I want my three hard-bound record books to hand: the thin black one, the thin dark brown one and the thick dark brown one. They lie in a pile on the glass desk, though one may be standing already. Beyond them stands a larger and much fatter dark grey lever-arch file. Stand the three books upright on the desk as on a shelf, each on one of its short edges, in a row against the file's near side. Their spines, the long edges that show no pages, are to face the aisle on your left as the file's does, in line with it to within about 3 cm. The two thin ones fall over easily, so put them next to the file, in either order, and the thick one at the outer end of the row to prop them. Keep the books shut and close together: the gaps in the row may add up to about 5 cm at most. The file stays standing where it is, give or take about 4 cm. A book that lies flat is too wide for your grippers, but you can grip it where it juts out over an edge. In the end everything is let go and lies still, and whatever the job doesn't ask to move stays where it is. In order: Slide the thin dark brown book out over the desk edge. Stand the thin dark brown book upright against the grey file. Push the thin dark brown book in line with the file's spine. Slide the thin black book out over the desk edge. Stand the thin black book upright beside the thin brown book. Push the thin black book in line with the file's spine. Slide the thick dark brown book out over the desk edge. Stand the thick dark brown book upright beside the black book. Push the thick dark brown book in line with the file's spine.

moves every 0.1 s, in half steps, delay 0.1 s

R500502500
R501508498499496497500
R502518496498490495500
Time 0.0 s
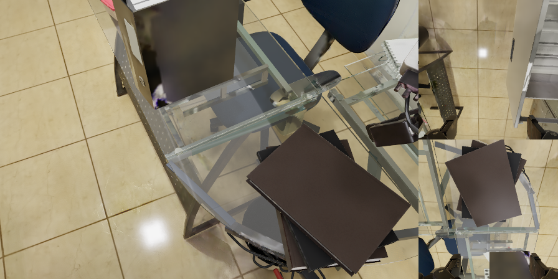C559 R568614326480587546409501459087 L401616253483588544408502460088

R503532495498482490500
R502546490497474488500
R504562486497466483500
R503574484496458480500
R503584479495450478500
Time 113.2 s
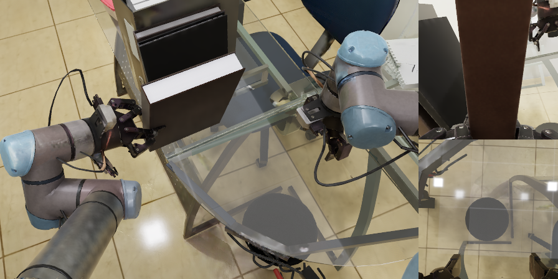C559 R566693363500600500458500591087 L471678374571544554548525416048

L478500538484500492490
L479500536484498492490
L480502533485498493490
L481502531487498494490
L483502527487500494490
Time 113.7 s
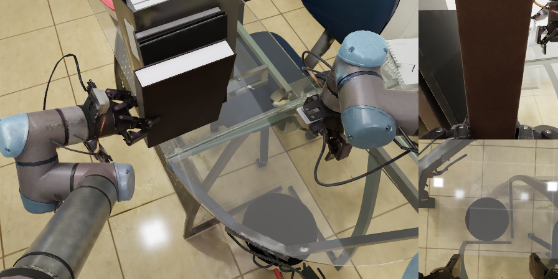C559 R566693363500600500458500591087 L469678378573546551549517415048

L484502526489500495490
L485504524489500495490
L485504522491500496490
L487504518491500496490
L488504516493500497490
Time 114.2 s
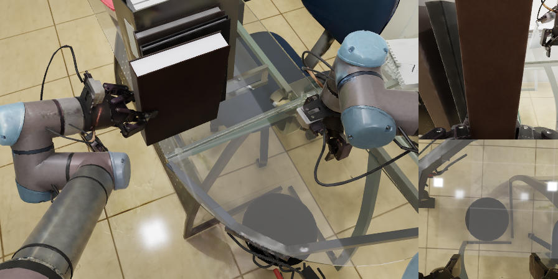C559 R566693363500600500458500591087 L467678382574546548549511414048

L489504515493500497490
L489504515495500497490
L490502513495500497490
L490502511
L490502511495498497490
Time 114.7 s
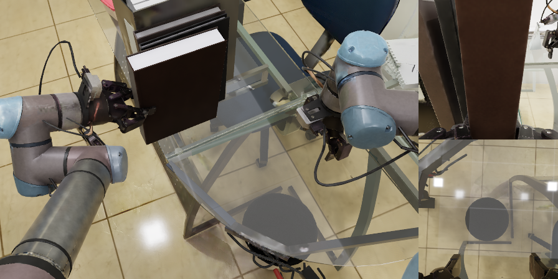C559 R566693363500600500458500591087 L466678385575547547549507413048

L493502510
L493502510
L494502508
L492504507496500498490
L492504507
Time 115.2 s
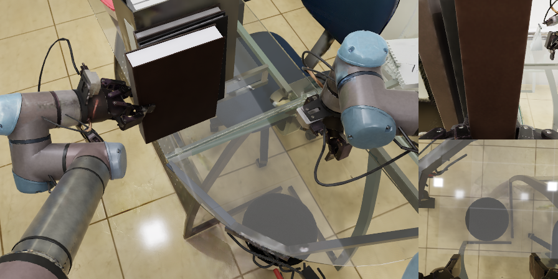C559 R566693363500600500458500591087 L465678386575547546550505414048

L492504507
L492504507496500498490
L492504507
L492504507
L492504507496500498490
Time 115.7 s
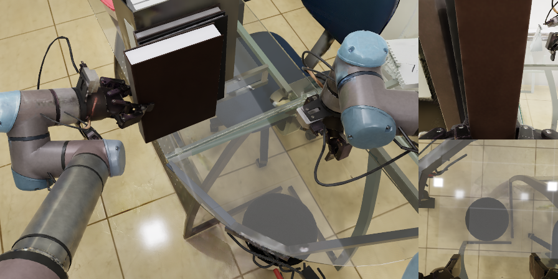C559 R566693363500600500458500591087 L465678387576547546550504413048

L492504507
L495504506
L496502505
L497502503
L497502501
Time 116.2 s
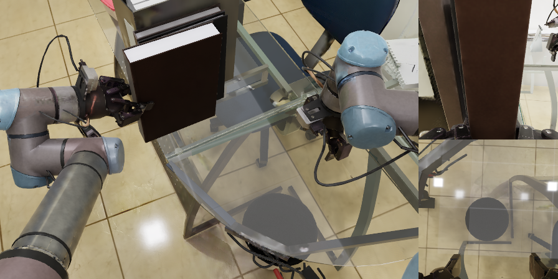C559 R566693363500600500458500591087 L464679388576547545550503413048

L497502501
L497502501
L496502500
L496502500
L496506500
L497510501
L497510501498500499520
L497510501498500499520
L497510501498500499520
L497508501498500499520
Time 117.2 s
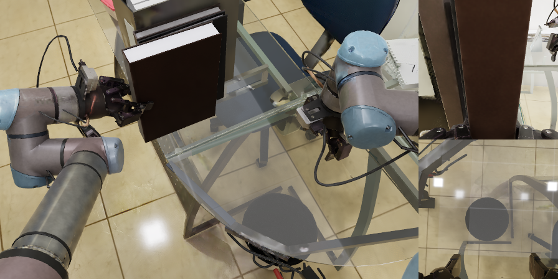C559 R566693363500600500458500591087 L464679388576547545550503413049

L498508499498500499519
L498510499
L498508499
L498508499
L498504499
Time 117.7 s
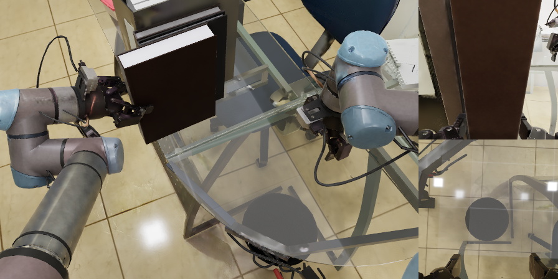C559 R566693363500600500458500591087 L464680388576546545550502413068

hold
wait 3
L475478488
L449460476
L426440465
L409426458
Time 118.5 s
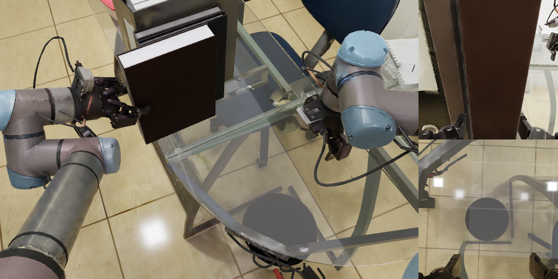C559 R566693363500600500458500591087 L460678386576547545550501413068

L427440468502484501460
L448456478502468501460
L470474488502452501460
L482484496502440501490
L492488498500434500460
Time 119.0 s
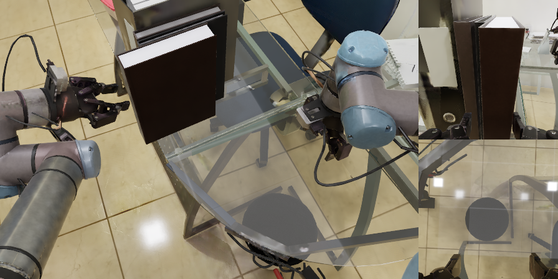C559 R566693363500600500458500591087 L451671383571547553559502419047

L495490502500432500461
L501490503501448498472
L509492504503464499472
L515492507503480499481
L518494508503490499500
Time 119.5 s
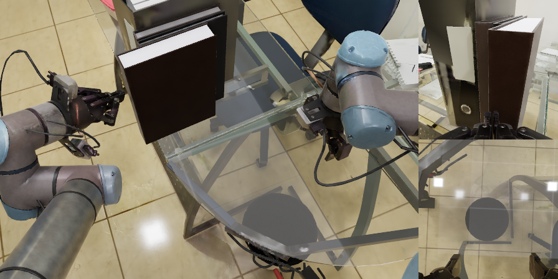C559 R566693363500600500458500591087 L451671383551547572581502441000

L520494509
L522494510
L522496510
L522496510
L525496512
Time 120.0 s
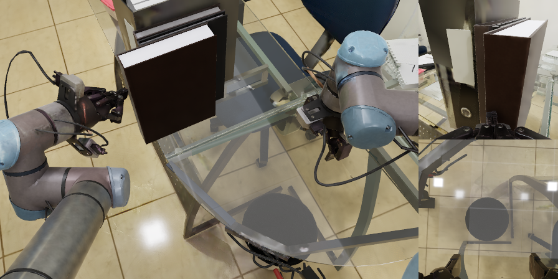C559 R566693363500600500458500591087 L453670384550547573582502443000

L528498511
L528498511
L526500510
L526500510
L526500510
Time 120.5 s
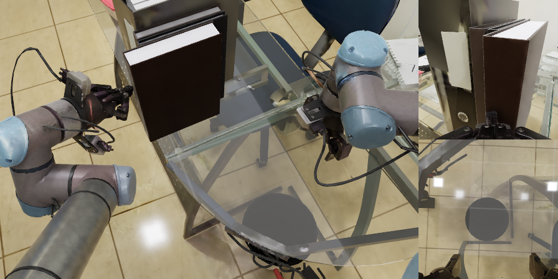C559 R566693363500600500458500591087 L456670386550547573582502443000

L528500511
L528500511
L528500511
L528500511
L526500510
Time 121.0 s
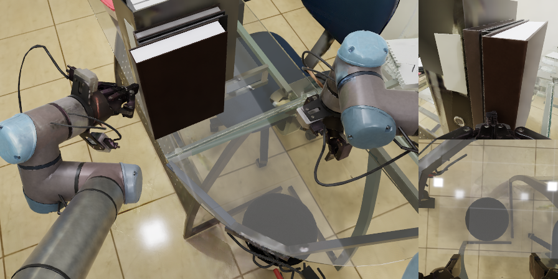C559 R566693363500600500458500591087 L459669388550547573582502443000

L526500510
L526500510
L528500511
L528500511
L528500511
